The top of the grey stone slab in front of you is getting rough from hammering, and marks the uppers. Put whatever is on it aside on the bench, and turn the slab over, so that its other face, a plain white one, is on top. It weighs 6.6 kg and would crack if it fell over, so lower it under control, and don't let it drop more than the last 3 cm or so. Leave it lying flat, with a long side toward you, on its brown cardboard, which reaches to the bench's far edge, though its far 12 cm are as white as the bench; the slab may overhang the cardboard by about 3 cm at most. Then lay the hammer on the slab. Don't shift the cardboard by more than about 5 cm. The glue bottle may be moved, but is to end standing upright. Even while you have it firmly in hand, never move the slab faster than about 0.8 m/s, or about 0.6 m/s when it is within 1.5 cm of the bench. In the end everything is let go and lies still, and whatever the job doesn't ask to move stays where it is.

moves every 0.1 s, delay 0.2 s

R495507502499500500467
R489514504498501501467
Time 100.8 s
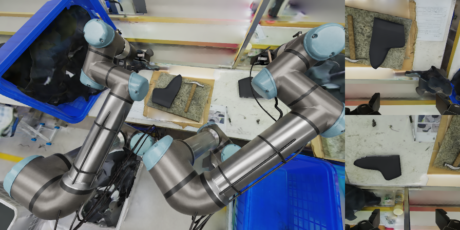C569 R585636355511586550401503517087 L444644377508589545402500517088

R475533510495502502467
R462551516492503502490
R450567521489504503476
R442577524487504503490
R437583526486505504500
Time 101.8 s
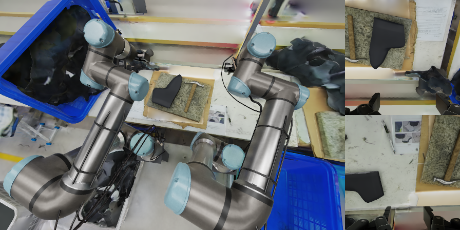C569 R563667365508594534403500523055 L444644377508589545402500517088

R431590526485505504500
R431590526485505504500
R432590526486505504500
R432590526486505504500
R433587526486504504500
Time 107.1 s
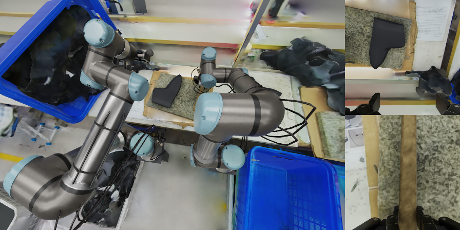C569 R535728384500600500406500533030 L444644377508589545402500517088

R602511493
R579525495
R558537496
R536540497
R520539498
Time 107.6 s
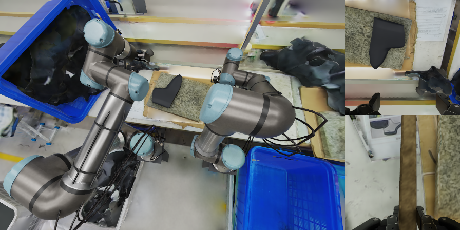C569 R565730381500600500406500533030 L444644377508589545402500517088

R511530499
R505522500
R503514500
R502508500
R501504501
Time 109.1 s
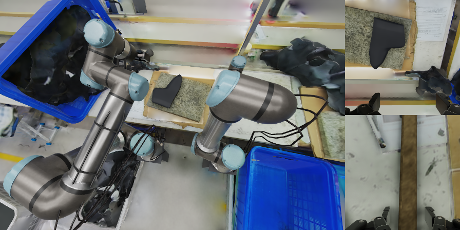C569 R572742380500600500405500533059 L444644377508589545402500517088

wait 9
R500495500 L504507502499501500500
R500489500 L507513505498501501500
R500472500 L518532512495503502500
R500457501 L528549518492505503500
R500445500 L537565524489507503500
R500438500 L543577528487509504500
R500444500 L547584530486509504500
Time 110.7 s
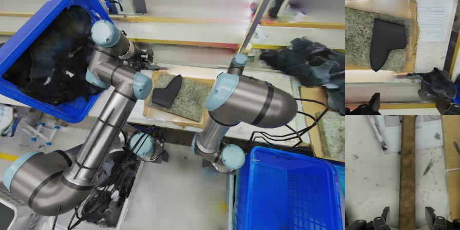C569 R572737381500600500405500533060 L447650379508591542402499519088

R499453500 L549588532486510504500
R499468500 L549589532486510504500
R499481500 L550590532486510504500
R500490500 L550590532485510504500
R500495500 L550591532485510505500
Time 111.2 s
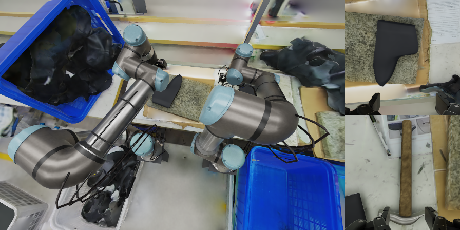C569 R572722381500600500405500533060 L462674388507596528404498529088

R500497500 L550591532485510505500
L550590532485510505500
L549587531486510504500
L547584530486509504500
L539570525489508503500
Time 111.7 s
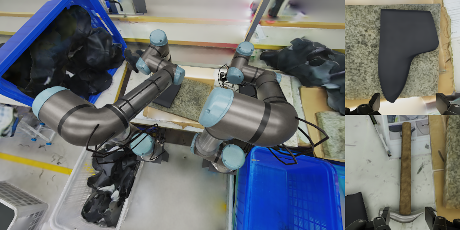C569 R572720381500600500406500533060 L477701397503599512408498539088

L532556520491506503500
L521538514494504502500
L513523508497502501500
L507512505
L504506503
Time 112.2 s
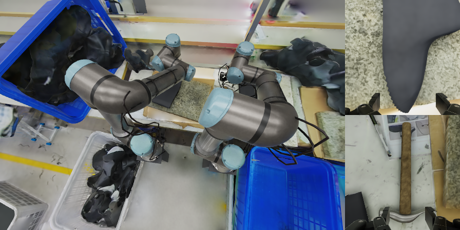C569 R572720381500600500406500533060 L488721404500600501411500545088

L503502502
L502501501
hold
hold
hold
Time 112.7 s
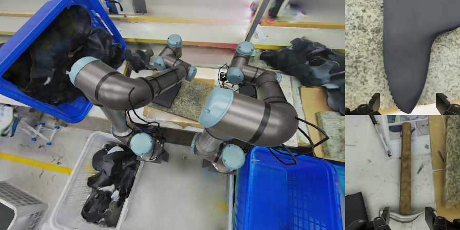C569 R572720381500600500406500533060 L489723405500600500411500546088

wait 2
L500503500
L500507499
L500517499
L499527498
L499534497
L499539497
L499534497
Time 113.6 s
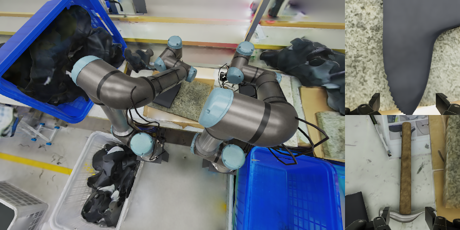C569 R572720381500600500405500533060 L489726405500600501411500546088

L499529497
L499520498
L499512498
L499507499499499500460
L499504499499499500460
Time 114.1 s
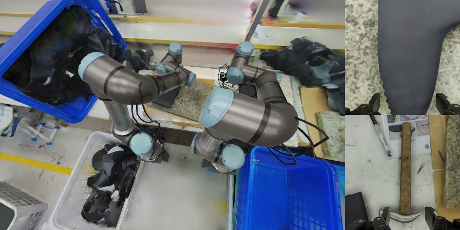C569 R572720381500600500405500533060 L489735404500600501411500546088

L499503499499500500460
hold
L499501500500500500460
L499500500500500500460
L499500500500500500460
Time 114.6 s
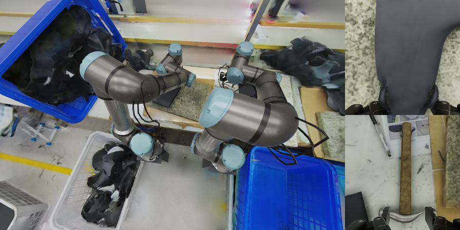C569 R572720381500600500405500533060 L489737404500600500411500546067

L499500500500500500460
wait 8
L500495498
L499491497
L497477494
L496464491
L495449487
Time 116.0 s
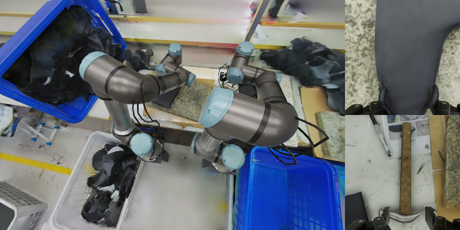C569 R572720381500600500405500533060 L489736404500600500411500546067

L494437485
L492431483
L491429481
L486431476
L482434471
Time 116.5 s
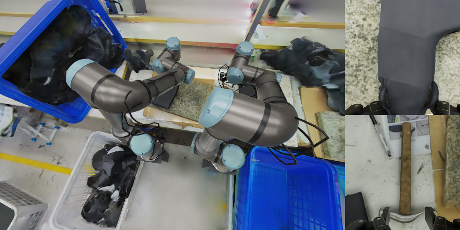C569 R572720381500600500405500533060 L486722400500600499411500546067

L476435465
L471436460
L466439459
L463442458500499500490
L455453464500497500490
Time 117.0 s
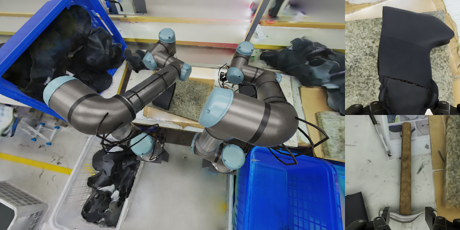C569 R572720381500600500405500533060 L480702391500600500411500546066

L449462470500494500490
L438475478500491500490
L429484484501489500490
L422491488501487500490
L417495490501485500490
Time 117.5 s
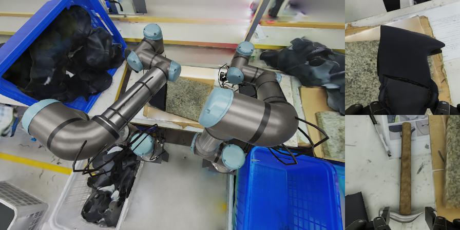C569 R572720381500600500405500533060 L466689381500600499409500542066

L414498491500484500490
L413499492500484500490
L418499492500485500490
L423499493500486500490
L439499494500489500490
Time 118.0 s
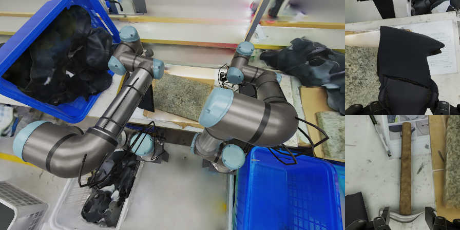C569 R572720381500600500405500533060 L441687379500600500404500528066

L452499496500491500490
L469499498500495500490
L482498499500497500490
L491498500
L496498501
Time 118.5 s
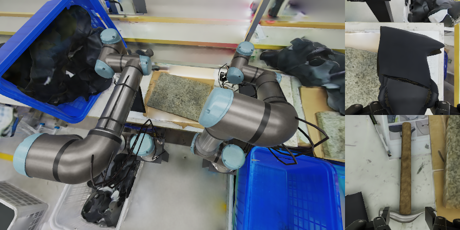C569 R572720381500600500405500533060 L423688378500600499401500517066

L498499501
L499499501
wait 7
L499505503
L498510506500501500490
L495524515500503500490
L492537522500504500490
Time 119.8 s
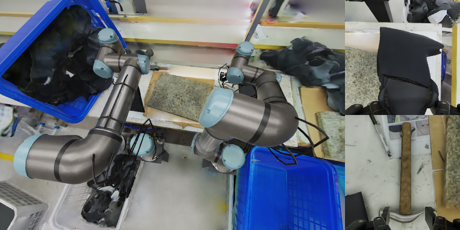C569 R572720381500600500405500533060 L422687378500600500401500516066

L489550530500505500490
L487559535500506500490
L489566538500506500490
L490569539500506500490
L494569538500504500490
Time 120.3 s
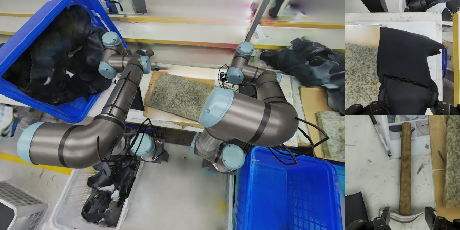C569 R572720381500600500405500533060 L420698386500600500402500520066

L498567536
L500564534
L502562533
L503559529
L503557525
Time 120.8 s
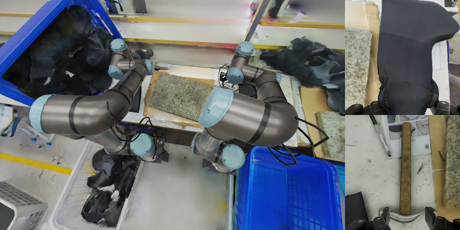C569 R572720381500600500405500533060 L419718398500600500403500524066

L503552520
L502549516
L502541510
L501535507
L501526503
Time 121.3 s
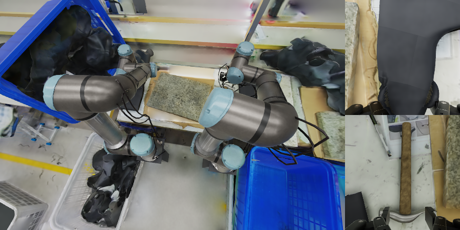C569 R572720381500600500405500533060 L419734405500600500403500524066

L501520501
L501513500
L501508499
L500505499
L500503499
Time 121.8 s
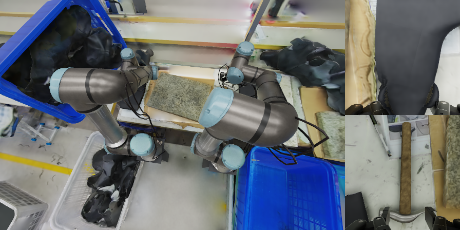C569 R572720381500600500405500533060 L420742407500600500403500524066

L500502499
hold
hold
L500501499500500500522
L500500499500500500522
L500500499500500500522
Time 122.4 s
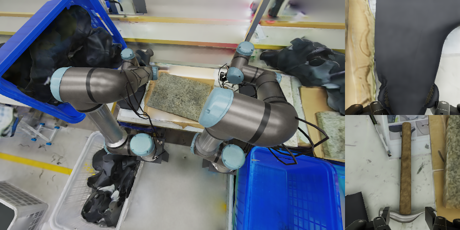C569 R572720381500600500405500533060 L420743407500600500403500524066

L500500500500500500522
L500499500500500500520
hold
hold
hold
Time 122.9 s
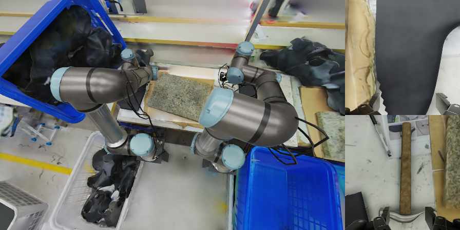C569 R572720381500600500405500533060 L420743406500600500403500524088

hold
hold
hold
hold
hold
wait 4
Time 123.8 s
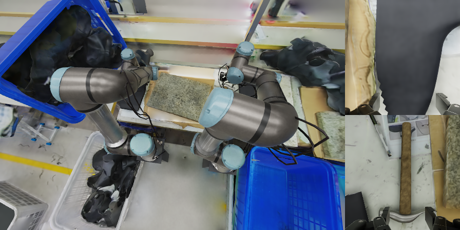C569 R572720381500600500405500533060 L420742406500600500403500524088

R492501503500500500528 L500495500
R485501507500500500528 L500490500
R464503518500501500528 L500475500
R446504527500501499528 L500461500
R428506536500501499519 L500447500
R416507542500501500505 L500437500
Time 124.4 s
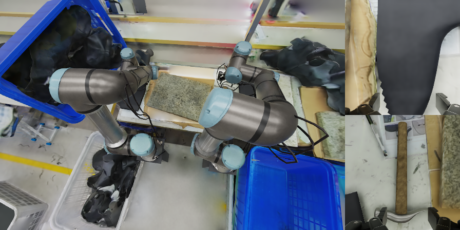C569 R568720382500600500406500533075 L420740406500600500403500524088

R408508545 L500433499
R404508547 L500432499
R402508547500501500500 L500443499
R401509547 L500454499
R401509547 L500470499
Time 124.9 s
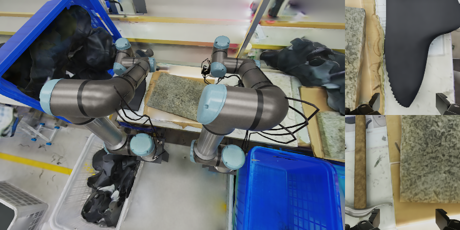C569 R544722396500600500406500534087 L420722407500600500403500524088

R400509547500502500500 L500482499
R403515546 L500491500
R405522545 L500496500
R422524537
R437523530
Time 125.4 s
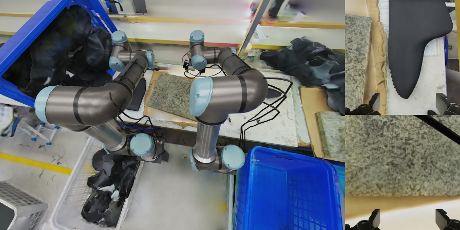C569 R515725411500600500406500535087 L420713406500600500403500524088

R458517519
R475511511
R486507506
R493504503
R497502501
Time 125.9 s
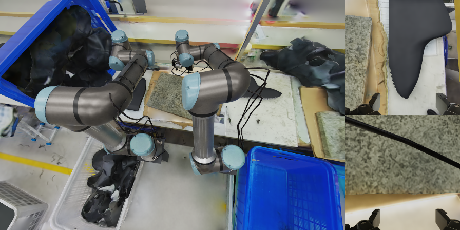C569 R498730420500600500406500535087 L420712406500600500403500524088

hold
hold
hold
hold
hold
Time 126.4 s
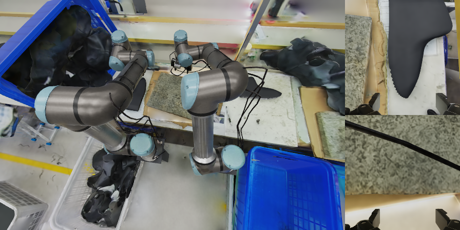C569 R497731421500600500407500535087 L420713406500600500403500524088

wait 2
R501503500
R500506500
R500515500
R500524500
R500532500
R500537500
R500533500
R500527500
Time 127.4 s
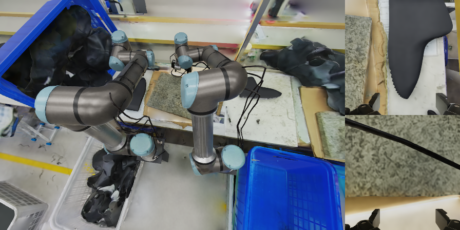C569 R497736420500600500407500536087 L420713406500600500403500524088

R499519497
R498512495
R497507492
R495504490
R495503489
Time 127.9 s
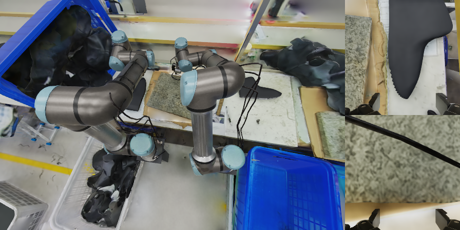C569 R497743420500600500407500535087 L420713406500600500403500524088

R495500490
R495500488
R495500486
R492500480500497500500
R489500475500495500500
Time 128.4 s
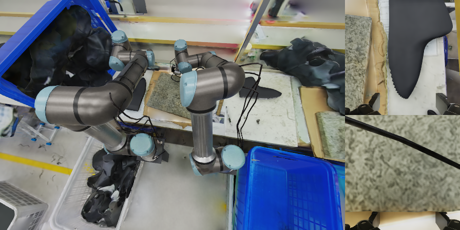C569 R496744417500600500407500536087 L420713406500600500403500524088

R486500471500493500500
R484500468500492500500
R483501466500491500500
R482501465499491500500
R482501464499491500500
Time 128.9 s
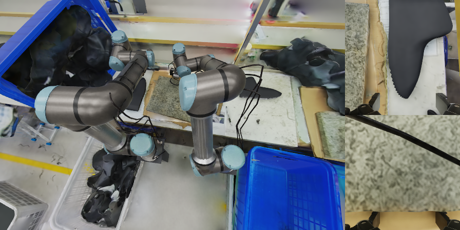C569 R493744410500600500405500531087 L420713406500600500403500524088

R482501463499491500500
R482501463500490500500
R482501462500490500500
R482500462500490500500
R482500462500491500500
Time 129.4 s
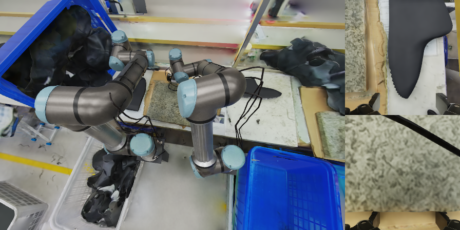C569 R488744400500600500402500522087 L420713406500600500403500524088

R484500463500492500500
R487500464500494500500
R490501468500496500500
R493501472
R495501478
